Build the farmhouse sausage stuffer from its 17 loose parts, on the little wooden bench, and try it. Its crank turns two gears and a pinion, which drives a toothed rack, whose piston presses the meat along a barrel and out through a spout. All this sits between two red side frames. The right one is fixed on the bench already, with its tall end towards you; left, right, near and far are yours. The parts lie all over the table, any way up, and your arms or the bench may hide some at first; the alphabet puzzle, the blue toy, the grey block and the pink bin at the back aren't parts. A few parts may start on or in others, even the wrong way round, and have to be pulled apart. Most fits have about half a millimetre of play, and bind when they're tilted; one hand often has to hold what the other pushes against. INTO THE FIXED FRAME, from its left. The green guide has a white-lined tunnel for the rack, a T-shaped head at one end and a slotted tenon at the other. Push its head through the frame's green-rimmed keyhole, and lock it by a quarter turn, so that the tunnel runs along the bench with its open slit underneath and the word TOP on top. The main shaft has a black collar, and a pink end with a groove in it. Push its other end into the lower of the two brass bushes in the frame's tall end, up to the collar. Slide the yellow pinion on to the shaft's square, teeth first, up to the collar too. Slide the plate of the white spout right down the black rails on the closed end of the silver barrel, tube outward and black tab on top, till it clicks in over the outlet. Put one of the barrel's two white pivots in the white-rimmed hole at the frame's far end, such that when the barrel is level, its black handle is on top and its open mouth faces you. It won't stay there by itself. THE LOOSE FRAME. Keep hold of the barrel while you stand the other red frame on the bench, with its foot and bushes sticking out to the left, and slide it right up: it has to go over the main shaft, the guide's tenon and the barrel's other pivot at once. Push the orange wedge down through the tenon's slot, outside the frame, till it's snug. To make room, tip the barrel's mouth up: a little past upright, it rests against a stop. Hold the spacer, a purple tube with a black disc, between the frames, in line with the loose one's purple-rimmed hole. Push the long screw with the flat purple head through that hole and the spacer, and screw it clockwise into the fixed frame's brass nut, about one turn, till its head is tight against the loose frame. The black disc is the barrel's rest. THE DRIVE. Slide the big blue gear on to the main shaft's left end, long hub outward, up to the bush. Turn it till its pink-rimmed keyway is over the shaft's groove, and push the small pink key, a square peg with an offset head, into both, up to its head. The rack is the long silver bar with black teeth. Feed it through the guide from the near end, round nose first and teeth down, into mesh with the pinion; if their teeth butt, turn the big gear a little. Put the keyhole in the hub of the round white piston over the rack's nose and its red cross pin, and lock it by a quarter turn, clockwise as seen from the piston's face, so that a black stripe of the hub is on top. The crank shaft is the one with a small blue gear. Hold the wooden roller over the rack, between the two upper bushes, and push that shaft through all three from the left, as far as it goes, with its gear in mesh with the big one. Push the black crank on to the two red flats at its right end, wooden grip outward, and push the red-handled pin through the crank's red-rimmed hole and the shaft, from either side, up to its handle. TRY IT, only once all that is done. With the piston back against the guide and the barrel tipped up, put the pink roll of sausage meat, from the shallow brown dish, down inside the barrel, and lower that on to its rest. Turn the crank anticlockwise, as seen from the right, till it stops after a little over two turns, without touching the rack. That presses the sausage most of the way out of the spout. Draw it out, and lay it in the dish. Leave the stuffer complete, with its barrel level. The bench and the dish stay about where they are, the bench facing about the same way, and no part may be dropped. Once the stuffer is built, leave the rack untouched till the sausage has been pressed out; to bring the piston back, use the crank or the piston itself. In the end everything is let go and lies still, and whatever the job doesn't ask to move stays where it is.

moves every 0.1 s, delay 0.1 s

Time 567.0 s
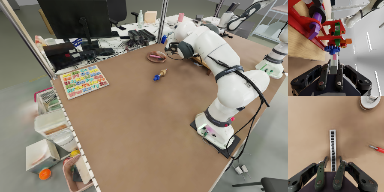C550 R729668597505600500407504464047e794522542 L649627479587507452504400494028e582572408

hold
hold
hold
R501499500500500500460
R501499500500500500460
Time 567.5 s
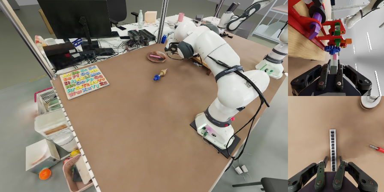C550 R729668597505600500407505464045e793522542 L649627479587507452504400494028e582572408

R500499500500500500460
R501500499500500500466
R502500499500500500476
R502501498500500500480
R502501498500500500480
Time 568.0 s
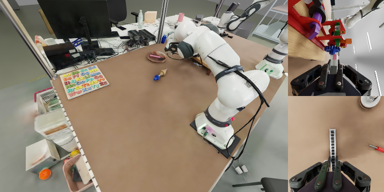C550 R728668598505600500407504464021e793522542 L649627479587507452504400494028e582571408

R502500498500500500480
R502501498
R502501498
R502501498
R502501498
R502500498
R502501498
R502501498
R502501498
R502501498
R502501498
R502501498
R502500498
R502501498
R502501498
R502500498
R502501498
R502501498
R502494498 L503485503498498501518
R502488498 L506471506497496502518
R502482498 L508456509495494502514
R502482498 L508461508496495502500
R499463493499503501490 L511452510495493503500
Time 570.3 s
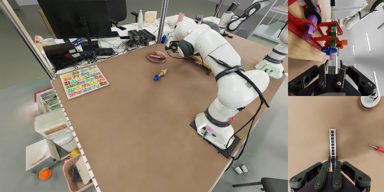C550 R728667598504600501407504464021e794521541 L650621480588506452505400496046e582568407

R496445488498506503490 L514443513494491504500
R490435476496512507490 L517432515492489504500
R488432465496515509490 L517426515492488505500
R489437459495517511490 L518425515491487505500
R492443457495518512490 L518426515491487505500
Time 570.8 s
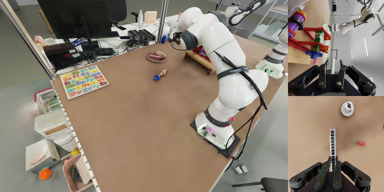C550 R722653593494600498403494478021e797514533 L654599485591506459507400502046e581555403

R493447461495518513490 L521428517489485506500
R493449466496518514490 L523431519488484506500
R493450469497518515490 L526438524485481507500
R493451471497518516490 L528445527484479507500
R494451472497518516490 L530460529483478507500
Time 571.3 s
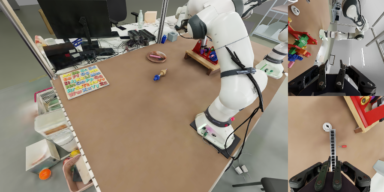C550 R716636580475597494403475506021e800506514 L661572492596507474512402516046e584539396

R494452473497517516490 L530473530482477508500
R494452472497517516490 L529486530481477508500
R494453470496516517490 L529493531481477507500
R495453470495515518490 L530497532482477507500
R496453470494515518490 L530499533482476507500
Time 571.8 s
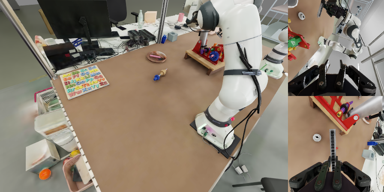C550 R714623572455589498416458534021e804502494 L672563503599513497513409538046e591529390

R496453469493514519490 L529500533482476507500
R496454468492513519490 L528500532482476507500
R497455468491513520490e534506450 L527501532482476507500
R497456468490513520490e536508453 L526502533482476507500
R498457467489513520490 L525506533482476507500
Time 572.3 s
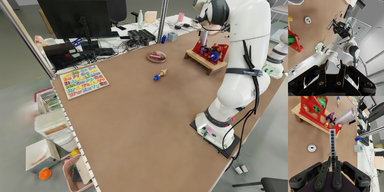C550 R715611566438578504437447557020e812503478 L684564515595524519508420559046e599524388

R497458466487513520490 L524509533483476507500
R498459465487513521490 L523513534483477507500
R499459466486513521490 L522515535483477507500
R499461467487512520490 L521516535484478507500
R499463469488510519490 L519515534486480506500
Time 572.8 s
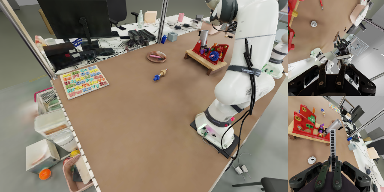C550 R717603558425565509463447576020e822505466 L695569525585538536497435576046e609523389

R497466472490508517490 L517513532489483504500
R494471477494503513490 L513513531491485503500
R492475483497500510490 L510512529493487502500
R489477487499498508490 L508510527495489501500
R488479489500497507490 L507508524496490500500
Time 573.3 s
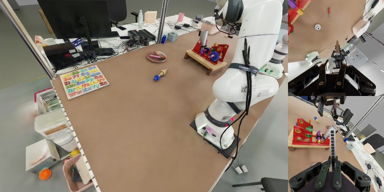C550 R720599553419558512478451585020e830510457 L701575531575550543489445583046e618525392

R487480489500496507490 L506506522497491500500
R486480489500496507490 L506505520497492500500
R486480489500496506490 L507505519497492501500
R486480489500496506490 L507505519497492501500
R486480489500496506490 L506503518498493500500
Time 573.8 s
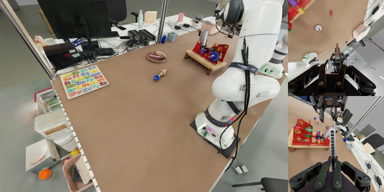C550 R720599553419557513479452585020e830510457 L703578534571553546484449585046e621528393

R486480489500496506490 L505502516500495499500
R486480489501496506490e507503497 L502501515500496499500
R486480489501496506490e507503497 L501500514501496499500
R488482492501496506490 L501499513501496500500
R490484494501497505490 L502499512501496500500
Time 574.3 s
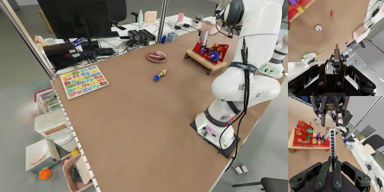C550 R719597552418556511479452585020e831510457 L704579535570554546483450585046e623529394

R491486495501497504490 L502499512500496500500
R491487495501497504490 L502499511500496499500
R491487495501497504490 L502500511500496499500
R491487495501497504490 L502500511501497499500
R491487495501497504490 L502500511501497499500
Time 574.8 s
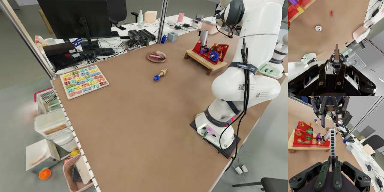C550 R719597552418556511479452585020e832510457 L704578535570554546482450585046e623529394

R491487495501497504490 L502500511501497499500
R492488496501498504490 L502499511501497499500
R494491498501499503490 L502499511501497499500
R496495499 L502499510501497499500
R497498500 L502500509500497500500
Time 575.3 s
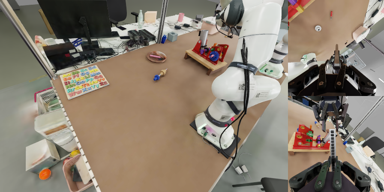C550 R717594550416553510480451585020e832511456 L704579536570554547482450585046e623529395

R498499500 L502499508
R498500500 L502499508
R498500500 L501499507
R498500500 L501500507
R498500500 L501500507
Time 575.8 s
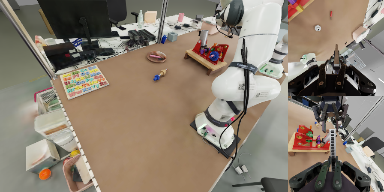C550 R717594550416553510480451585020e832511456 L704578536570554547482450585046e623530395

R498500500 L501500507
R498500500 L501500507
L501500507
L501500507
L501500507
L501501505
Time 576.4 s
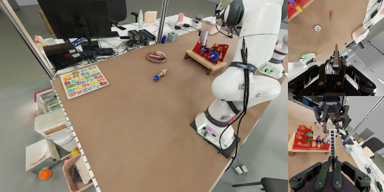C550 R717594550415552510479450584020e832511456 L704578537569554548481450585046e624530395

L500501503
L499500502
hold
hold
hold
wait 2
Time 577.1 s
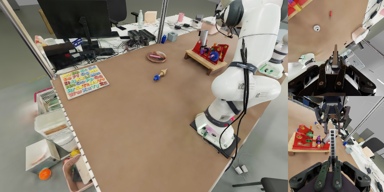C550 R717594550415552510479450584020e832511456 L704578538569554548480450584046e624531396

hold
hold
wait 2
L508505506
L514508511
L518511514499500500500
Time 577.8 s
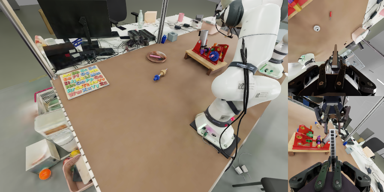C550 R717594550415552510479450584020e832511456 L705579539568554549480450584046e625532396

L519511515
L516510514
L512507512
L509505510
L507504509
